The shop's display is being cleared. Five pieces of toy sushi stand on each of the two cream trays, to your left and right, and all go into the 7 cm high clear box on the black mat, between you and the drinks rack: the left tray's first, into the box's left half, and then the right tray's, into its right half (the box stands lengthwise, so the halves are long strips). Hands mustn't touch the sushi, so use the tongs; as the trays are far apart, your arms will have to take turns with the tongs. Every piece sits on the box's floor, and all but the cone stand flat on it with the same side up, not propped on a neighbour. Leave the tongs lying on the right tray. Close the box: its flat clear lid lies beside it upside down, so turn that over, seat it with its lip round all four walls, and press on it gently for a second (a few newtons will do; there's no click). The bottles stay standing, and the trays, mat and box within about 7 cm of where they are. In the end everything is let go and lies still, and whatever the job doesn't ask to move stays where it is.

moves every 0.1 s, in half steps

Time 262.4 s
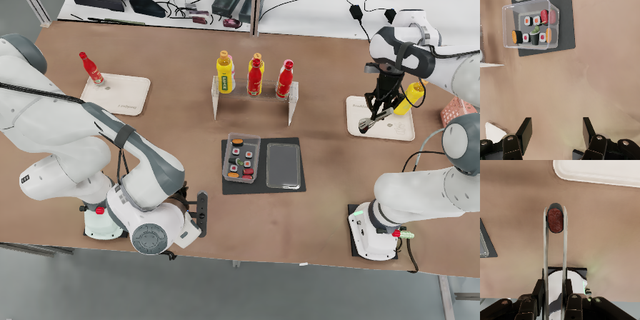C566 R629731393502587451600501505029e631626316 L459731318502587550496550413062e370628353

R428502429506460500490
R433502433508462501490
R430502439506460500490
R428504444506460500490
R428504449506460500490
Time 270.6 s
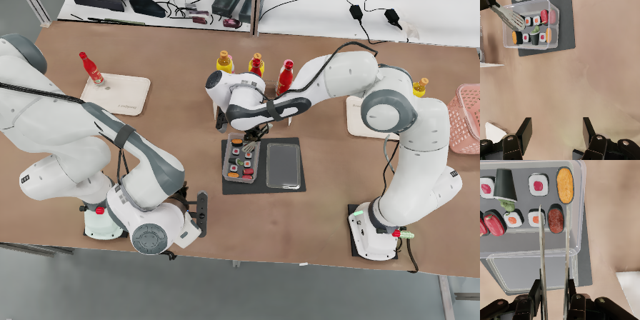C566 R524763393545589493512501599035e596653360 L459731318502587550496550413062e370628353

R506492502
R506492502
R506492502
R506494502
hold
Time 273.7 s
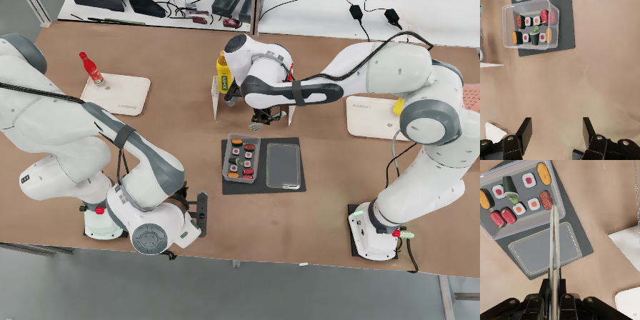C566 R531733392532594490542495591017e610636344 L459731318502587550496550413062e370628353

R558500464516558518484
R555498467516558518484
R552498468519558517490
R551496471519558517490
R548496474518558518490
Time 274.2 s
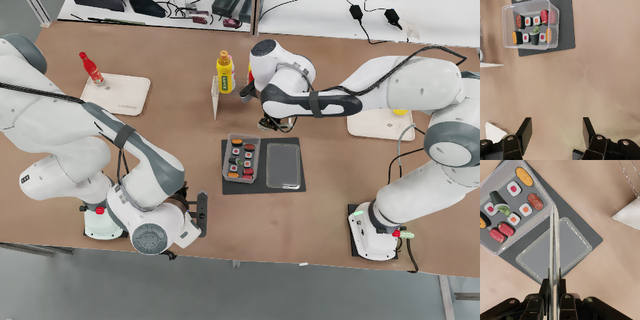C566 R537734387521597490566493575017e617630330 L459731318502587550496550413062e370628353

R546496478518560518490
R547494481520560519490
R546494484520560519490
R545494486521558517490
R545494491521558517490
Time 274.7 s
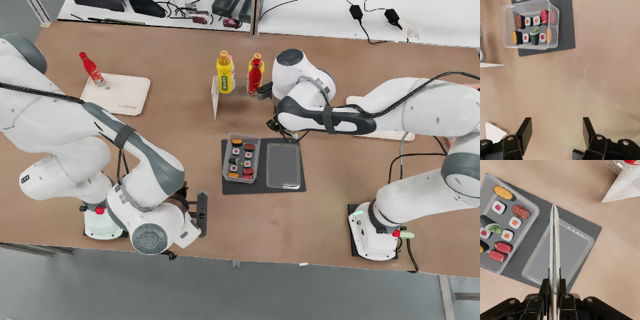C566 R545737384509600496589494546017e623627312 L459731318502587550496550413062e370628353

R544494492521560517490
R546494499524560516490
R549492503524560516490
R554492511524560514490
R560492516523558512490
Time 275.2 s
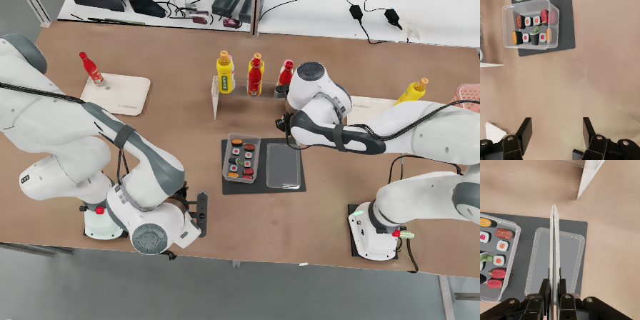C566 R552739384503600507599496513017e626628299 L459731318502587550496550413062e370628353

R566494523525558508490
R569496527526558506490
R572498530526558504490
R575500533527558503490
R582500536528558501490
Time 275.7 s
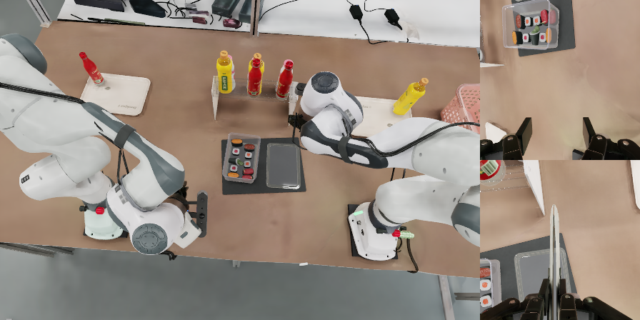C566 R565743389507598518598497480017e625631289 L459731318502587550496550413062e370628353

R585500540527558498490
R592500545528556494490
R595500548527554492490
R571494538523540492490
R571494538523540492490
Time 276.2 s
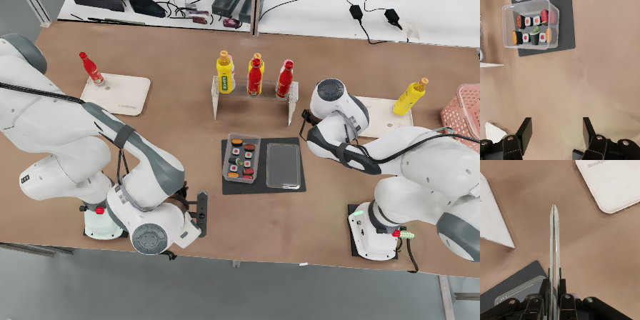C566 R580747395518595525587497451017e620633284 L459731318502587550496550413062e370628353

R573494539523542492490
R561492536520536493490
R571496538521536491490
R578498541522538490490
R569496537520534489490
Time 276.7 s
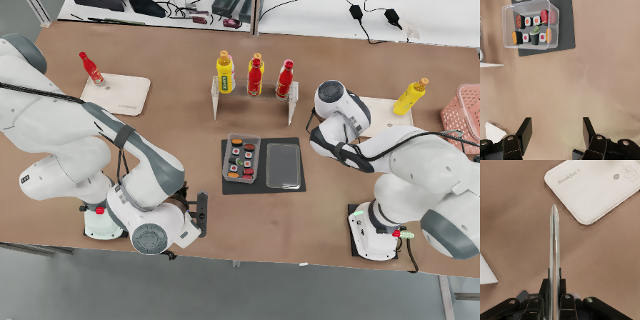C566 R592750400529592527574497433017e613634285 L459731318502587550496550413062e370628353

R575498540520536489490
R578498541521538487490
R572498541520536489490
R576500540518536488490
R580504542518538488490
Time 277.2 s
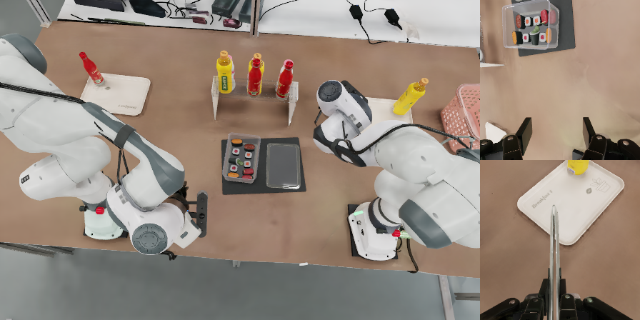C566 R606754405541588525558496418017e605636290 L459731318502587550496550413062e370628353

R574504541516536487490
R575506544516536487490
R574508546514536488490
R570508546514534488490e465504570
R571510549511534489490
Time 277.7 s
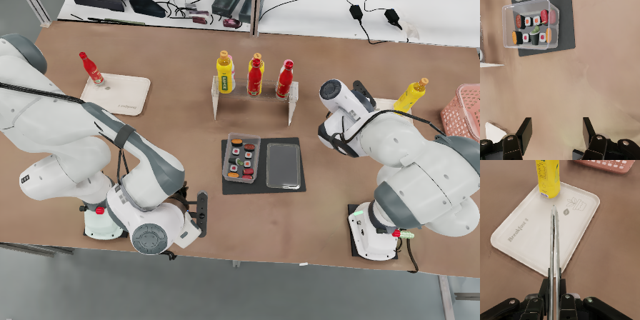C566 R623758410555581520539497408017e596638299 L459731318502587550496550413062e370628353

R568516550510534491490
R566522549509534493490
R543516544508526497490
R544516544507524499490
R549516544508524497490
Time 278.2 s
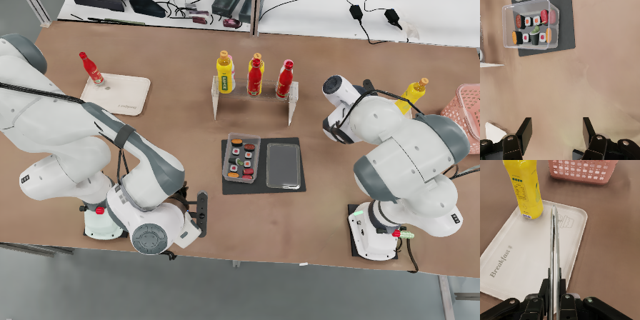C566 R637763414564576511522496402017e589640314 L459731318502587550496550413062e370628353

R559520546509528495490
R549514544508524497490
R556512547509524493490
R563510552510524491490
R573514554510524487490
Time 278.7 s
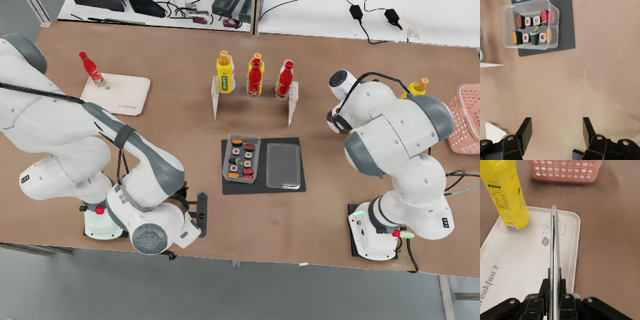C566 R646769417566575502508495400017e588643327 L459731318502587550496550413062e370628353

R564506550510520487490
R561512551511518485490
R554516548511516485490
R546520545511514485490
R543520544511514485490
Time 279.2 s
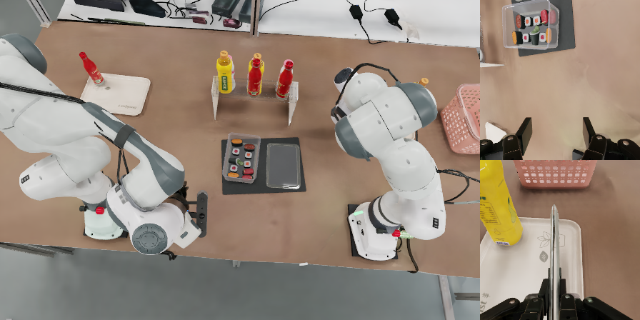C566 R658776421569572494497495400017e586649341 L459731318502587550496550413062e370628353

R534514542512512488490
R523512540511510489490
R514510538512508492490
R507508535511506494490
R505508535510506496490
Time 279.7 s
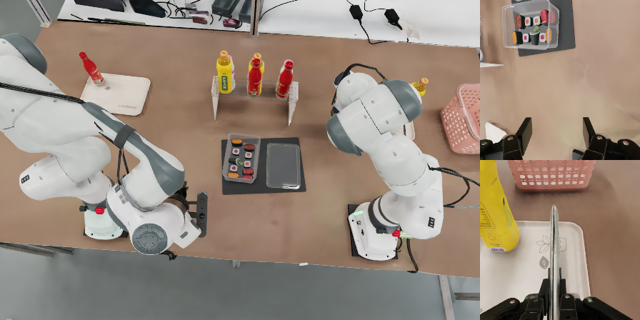C566 R662780422571570492493495400017e583654347 L459731318502587550496550413062e370628353

R505508535510506496490
R505508535510506496490e472540514
R505506535512504496490
R505500535510504496490
R503494534510502496490
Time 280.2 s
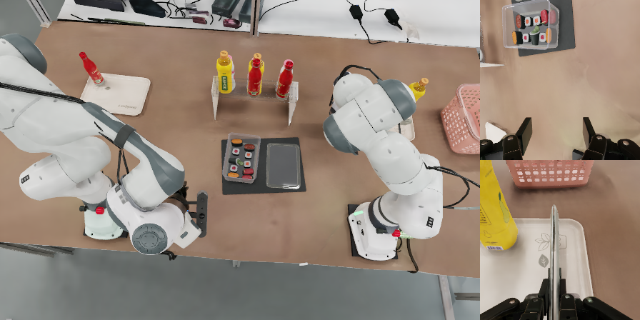C566 R663783422571569491492496400017e582657349 L459731318502587550496550413062e370628353

R501490533510502496490
R499490534510502498490
R500490532510502498490
R501488529508502497490
R504490521506500496490
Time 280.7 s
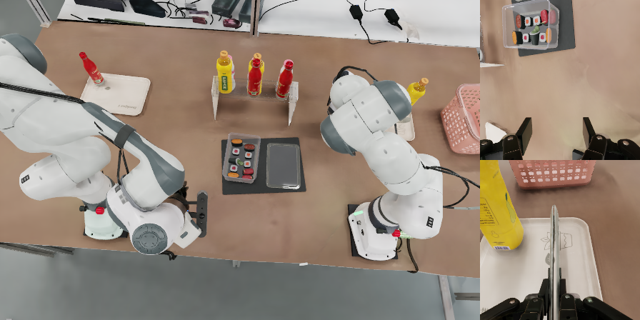C566 R662783425571570492491499400017e580659349 L459731318502587550496550413062e370628353

R506492511
R503494503
R501496498
R498496495
R495498496
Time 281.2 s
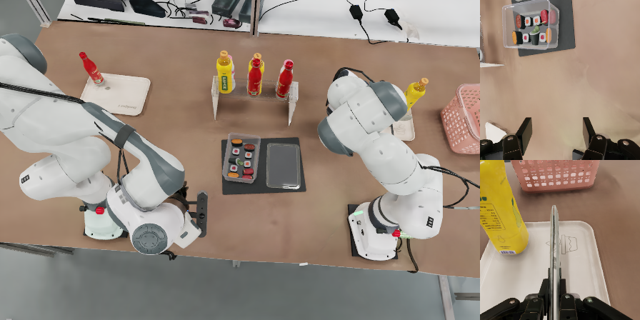C566 R664782427573568494491501400017e579660349 L459731318502587550496550413062e370628353

R496498494
R497500492
R499500493
R499502491
R501502492
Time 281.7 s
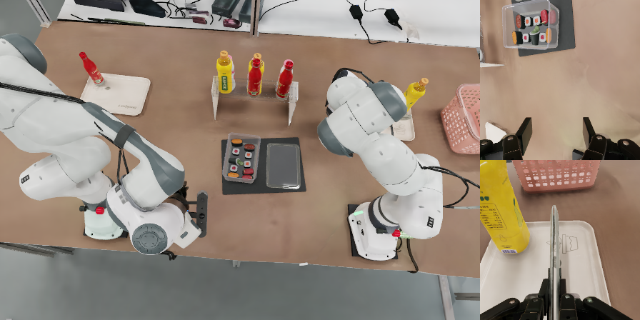C566 R663782427573568494491501400017e579660349 L459731318502587550496550413062e370628353

R501502492
R498500495
R497500497
hold
hold
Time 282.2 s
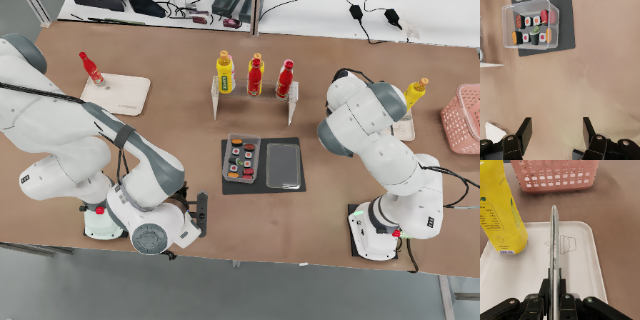C566 R663782426573568494491500400017e579660349 L459731318502587550496550413062e370628353

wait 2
R498518499498502504490
R498538499500502506490
R498554499500500506490
R499564502500500506490
R505562504
R510556508
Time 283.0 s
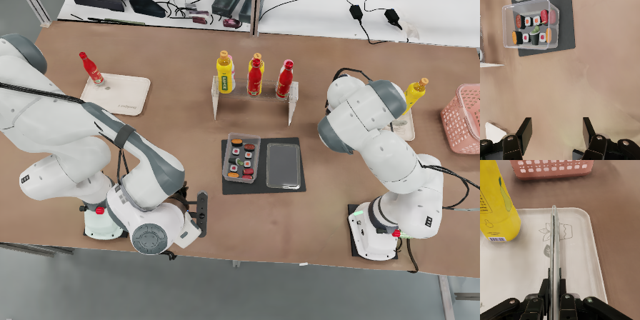C566 R662789424570571493491499400017e579661351 L459731318502587550496550413062e370628353

R511540511
R511528515
R508518516
R508516518
R505514519503500497540
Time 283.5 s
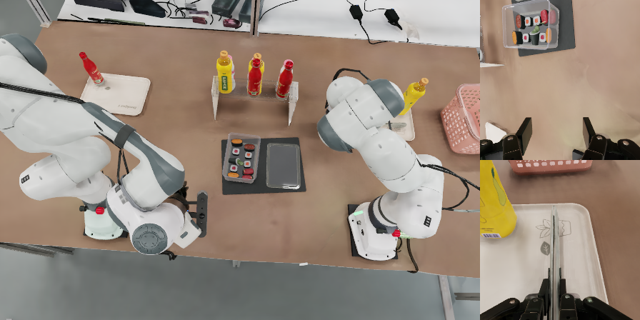C566 R662792424570571493491499400017e579663353 L459731318502587550496550413062e370628353

R505514519503500497540
R506514518502500496540
R507510514502500496536
R505506509501502498524
R503502503503502499513
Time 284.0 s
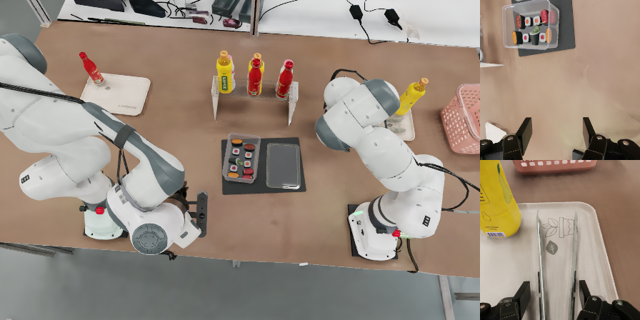C566 R663793426571570493491499400061e579666355 L459731318502587550496550413062e370628353

hold
R495498496
R495498496
R495498496
R495498496
R495498496
R495498496
R489472495
R482448497
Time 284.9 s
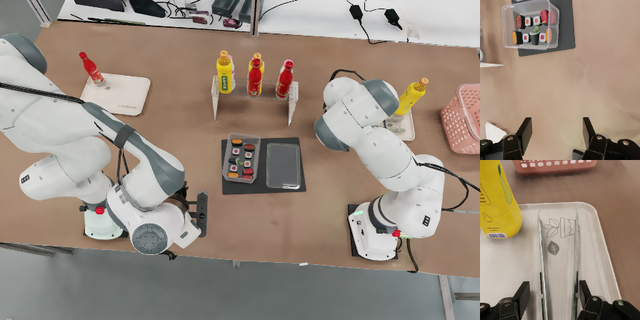C566 R663793427571570494490501400062e579666356 L459731318502587550496550413062e370628353

R466412494498498504500
R453384487496496505500
R425382471493484512500e529394384
R406390455490472518500e545382365
R400428439489462521500
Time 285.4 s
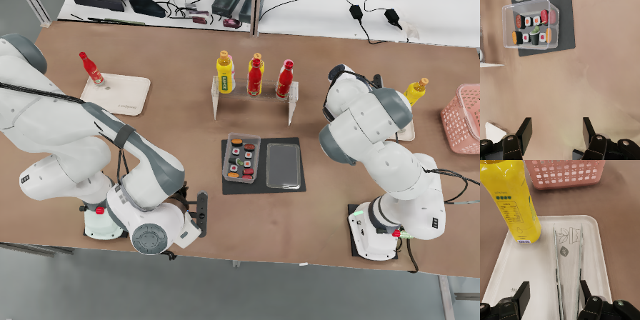C566 R652773430570572501497504400062e579655340 L459731318502587550496550413062e370628353

R402462429488458523500
R424490434487462521500
R429502440486460522500
R431506447487458521500
R440506456488462519500
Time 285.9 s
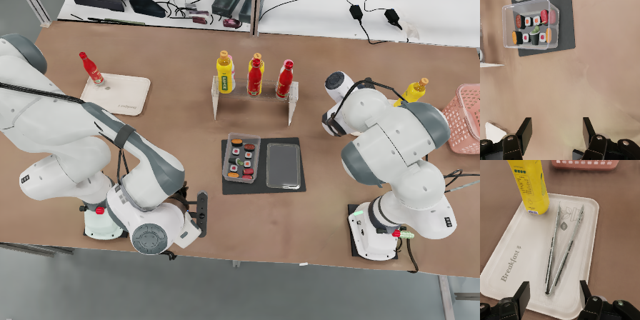C566 R637769422560579513517503402062e585644323 L459731318502587550496550413062e370628353

R430508454488460519500
R424508453485458520500
R433508457487462516500
R428510455484460517500
R424512453482458516500
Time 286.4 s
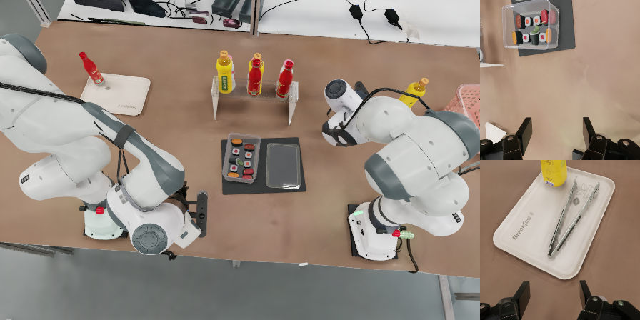C566 R621768416547585523539503408062e595637312 L459731318502587550496550413062e370628353

R433512459483460515500
R428514455483460515500
R424514453482458516500
R433514457483462515500
R429516451481460514500
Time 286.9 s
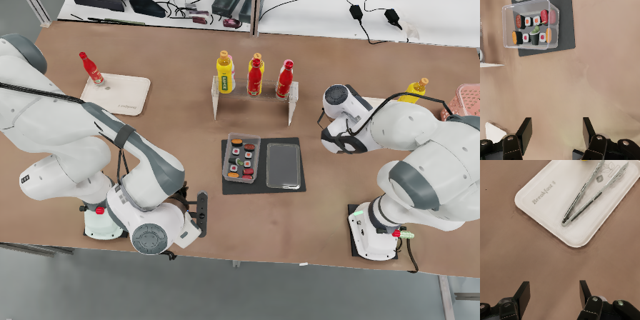C566 R607767411533590527559502419062e604632307 L459731318502587550496550413062e370628353

R426516448479458515500
R435516453481464514500
R433516448479462513500
R429516442479460513500
R440516447480462511500
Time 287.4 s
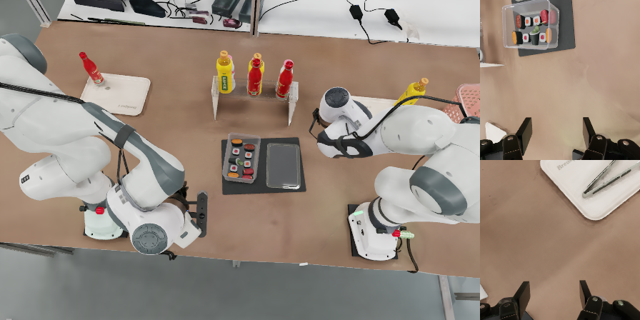C566 R595767405521594526574502432062e611630304 L459731318502587550496550413062e370628353

R438516440481460509468
R438516435479458509468
R449516440480464507468
R450514432478462506483
R452514422476460505500
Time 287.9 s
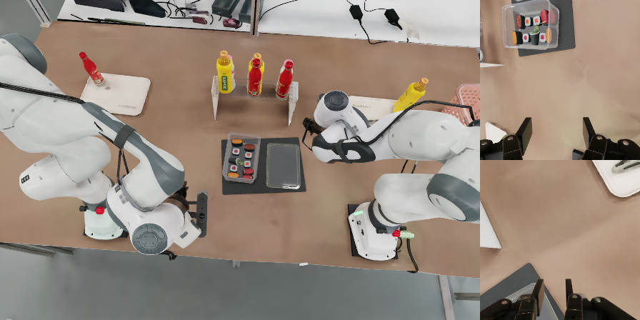C566 R582766396510597522587503450030e617629302 L459731318502587550496550413062e370628353

R457514426477464503500
R458514420478462502500
R459514416476460501500
R464512420478462502500
R467514423478464500500
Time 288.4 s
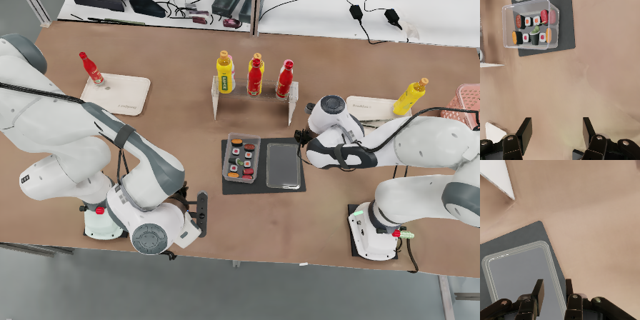C566 R572767382502599511596502472030e622628300 L459731318502587550496550413062e370628353

R471516429480468500500
R476518438483470499500
R479518446483474499500
R484518454485478500500
R489522463486482498500
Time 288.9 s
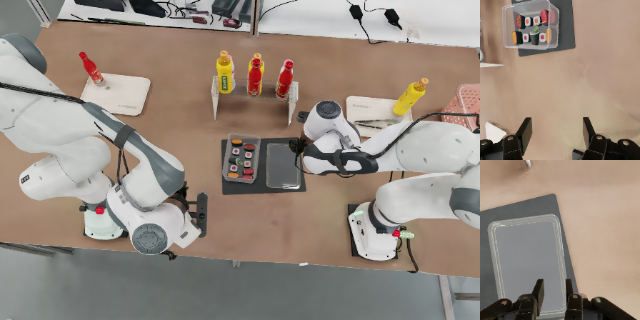C566 R566768374500600506599501486030e624628299 L459731318502587550496550413062e370628353

R493526469487486499500
R496530472487488499500
R495532476487490499500
R494532478489490500500
R491532479491490501500
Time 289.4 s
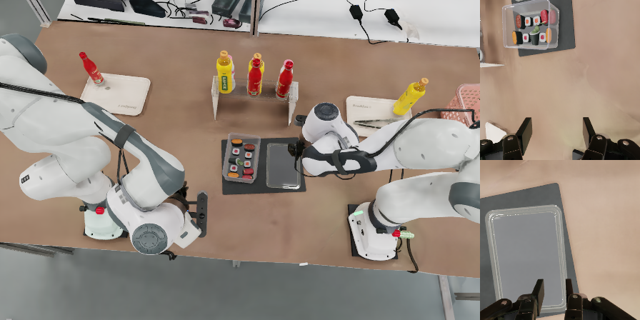C566 R566770371499600503599501489030e623628302 L459731318502587550496550413062e370628353

R491528479491490501500
R494524482492490499500
R495518485494490500500
R496514488494492500500
R498512490494492498500
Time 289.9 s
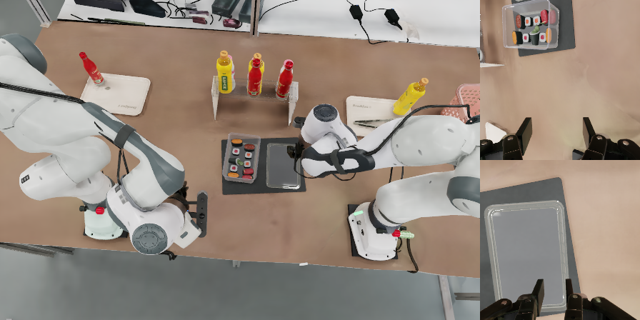C566 R565772370499600502600501490030e623628304 L459731318502587550496550413062e370628353

R498512488494492498500
R498512490496494498500
R498508495
R498504499
hold
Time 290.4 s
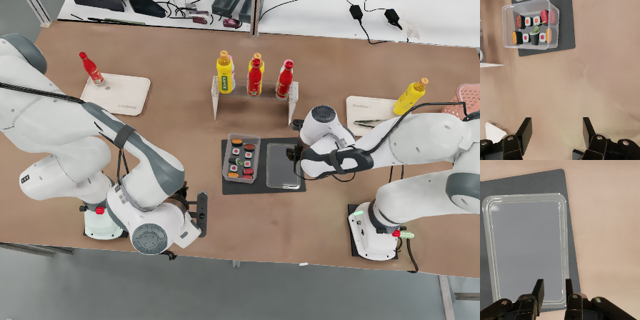C566 R564774368499600499600501493030e622627306 L459731318502587550496550413062e370628353

R502500505
R504498506
R504498506
R505500504
R505500504
R503500503
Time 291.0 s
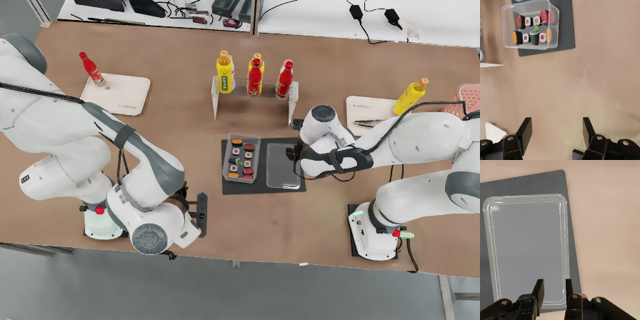C566 R564774369499600500600501493030e622627307 L459731318502587550496550413062e370628353

R504500502
hold
hold
hold
R508516506
R514534512
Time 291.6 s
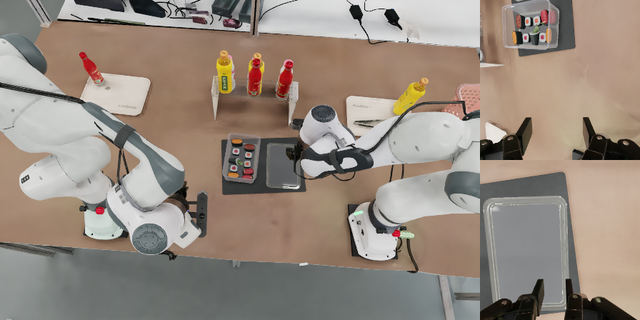C566 R565774370500600501600500494030e622627308 L459731318502587550496550413062e370628353

R521556517
R526574515
R517564505493504501500
R511564500492504503500
R505556498492504503500
